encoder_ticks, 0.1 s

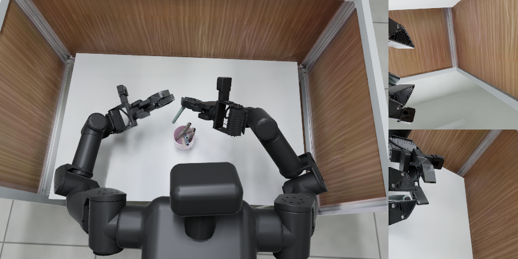R joints -26 -27 28 -120 -108 48 -50, 448 59 259, 48 69 -55, 37 -72 -59, 14. L joints -21 37 -21 -70 101 58 -46, 485 125 223, 40 -88 25, -18 19 96, 59. Camera 8 14 1267, 31 1 -95, 4 -100 0
1752,1745,2369,683,821,2589,1477,14,1804,2469,1807,1248,3192,2705,1528,59

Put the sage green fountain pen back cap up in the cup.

1661,1765,2425,717,795,2648,1414,0,1803,2469,1806,1249,3192,2705,1528,60
